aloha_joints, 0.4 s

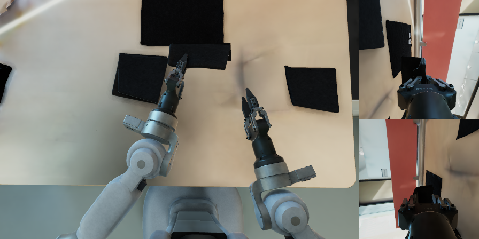R joints -90 60 6 130 104 23 20, 443 -124 211, 95 20 -25, -26 -2 -97, 49. L joints 71 -68 -1 -114 -109 -22 -21, 552 41 204, 93 -28 -22, 24 3 97, 13. Camera 305 35 826, 12 3 -99, 1 -100 -3
[1.234, -1.191, -0.017, -1.984, -1.902, -0.381, -0.373, 0.13, -1.574, 1.041, 0.096, 2.276, 1.810, 0.408, 0.348, 0.48]

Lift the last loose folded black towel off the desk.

[1.228, -1.118, -0.112, -1.956, -1.999, -0.306, -0.370, 0.00, -1.678, 0.976, 0.230, 2.273, 1.926, 0.371, 0.288, 0.49]
